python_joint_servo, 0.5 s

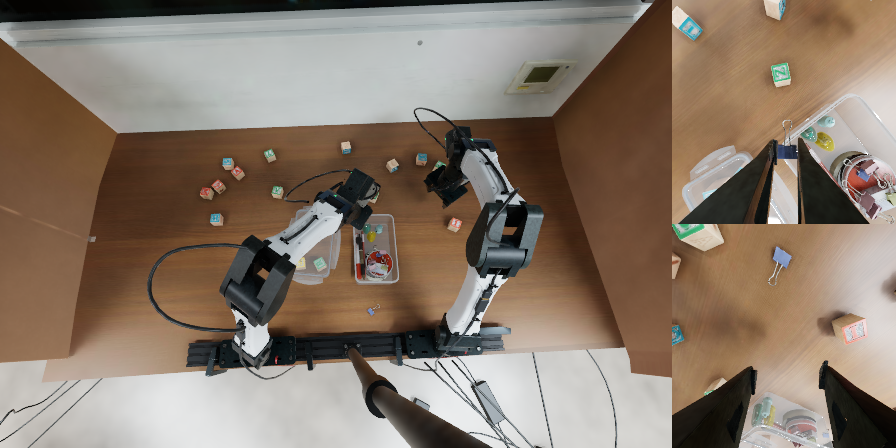R joints -6 121 98 -66 -2 51, 408 -285 92, 2 3 -100, -84 -55 -3, 59. L joints -38 112 80 -31 0 2, 368 -43 102, 35 -28 -89, -63 -78 0, 18. Camera 15 41 918, 36 -2 -93, -5 -100 0
right.servo_j([-0.107, 2.115, 1.716, -1.148, -0.028, 0.898])
right.gripper.move(0.059)
left.servo_j([-0.667, 1.958, 1.400, -0.544, -0.001, 0.033])
left.gripper.move(0.018)

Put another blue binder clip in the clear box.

right.servo_j([-0.202, 2.323, 2.047, -1.259, -0.005, 1.049])
right.gripper.move(0.060)
left.servo_j([-0.828, 1.776, 1.230, -0.484, -0.041, -0.047])
left.gripper.move(0.003)
